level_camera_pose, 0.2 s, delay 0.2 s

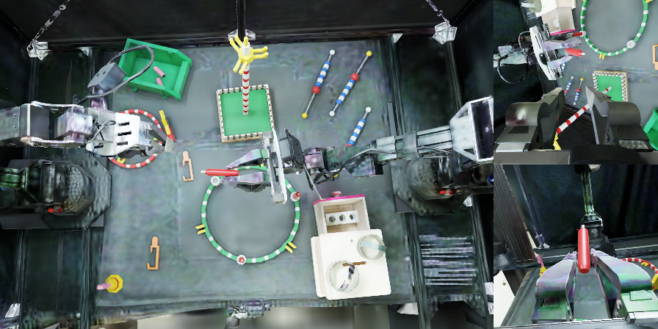R -23 785 151, -99 -7 -13, -14 10 98, 13. L -143 672 174, 67 74 8, -74 67 10, 25. Camera 1052, 0 98 21, 100 0 0
R494696288401493487486510598013 L464668294567574508426567510025

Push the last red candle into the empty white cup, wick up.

R482687295416447488481507598000 L464668294567574508426567510026
